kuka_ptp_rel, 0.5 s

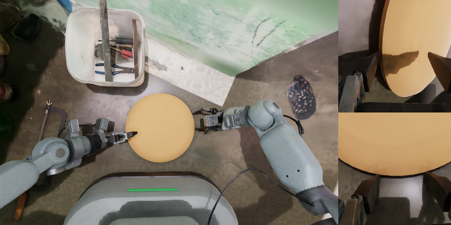R joints -60 54 -4 66 -16 21 -59, 252 -178 13, -11 62 -78, 99 17 -1, 64. L joints 57 -37 40 -86 -100 19 7, 205 94 51, 12 -70 -71, 12 -70 71, 66. Camera 296 1 879, -1 -8 -100, 1 -100 8

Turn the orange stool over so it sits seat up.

R: PTP_REL {A1 0.06, A2 0.06, A3 -0.03, A4 -0.06, A5 -0.03, A6 -0.02, A7 0.01}
R: GRIP(62.9)
L: PTP_REL {A1 0.39, A2 4.31, A3 -1.08, A4 -7.38, A5 -2.46, A6 0.05, A7 -2.16}
L: GRIP(63.7)
